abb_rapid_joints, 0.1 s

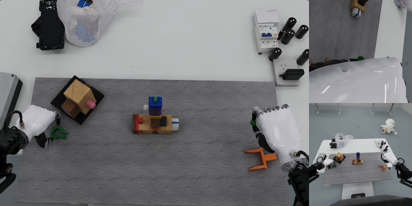R joints 12 -62 40 116 -123 -14 -34, 404 -249 197, 41 50 -77, 82 17 54, 13, tips -55 118 183, -63 158 202, -63 120 151, -83 124 141, -103 129 132. L joints -35 45 -17 -73 105 3 4, 410 316 49, -9 -32 -94, 97 -25 0, 43, tips 36 108 188, 38 185 198, 43 127 147, 64 131 139, 85 135 132. Camera 150 3 977, 36 1 -93, 2 -100 0
T_ROB_R: MoveAbsJ [12.3,-61.7,39.8,115.7,-123.0,-13.9,-33.7], vmax, fine, tool0;
T_ROB_R: g_MoveTo 13.1;
T_ROB_R: Set_thumb [-55.2,117.7,182.9];
T_ROB_R: Set_index [-62.9,158.3,202.3];
T_ROB_R: Set_middle [-63.2,119.8,150.7];
T_ROB_R: Set_ring [-83.2,124.3,140.7];
T_ROB_R: Set_little [-103.4,129.4,131.8];
T_ROB_L: MoveAbsJ [-35.2,44.8,-16.9,-72.6,105.4,2.8,3.6], vmax, fine, tool0;
T_ROB_L: g_MoveTo 43.0;
T_ROB_L: Set_thumb [35.9,107.7,187.8];
T_ROB_L: Set_index [38.1,185.5,198.2];
T_ROB_L: Set_middle [43.0,126.7,146.7];
T_ROB_L: Set_ring [64.4,131.4,139.5];
T_ROB_L: Set_little [85.5,135.1,132.4];

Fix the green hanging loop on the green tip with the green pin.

T_ROB_R: g_MoveTo 0.0;
T_ROB_R: Set_thumb [-55.3,117.6,183.0];
T_ROB_R: Set_middle [-63.1,119.8,150.6];
T_ROB_L: MoveAbsJ [-34.8,44.1,-16.6,-72.0,105.7,3.4,3.4], vmax, fine, tool0;
T_ROB_L: g_MoveTo 49.0;
T_ROB_L: Set_thumb [35.9,108.0,187.8];
T_ROB_L: Set_index [38.1,185.1,198.2];
T_ROB_L: Set_middle [43.0,126.7,146.6];
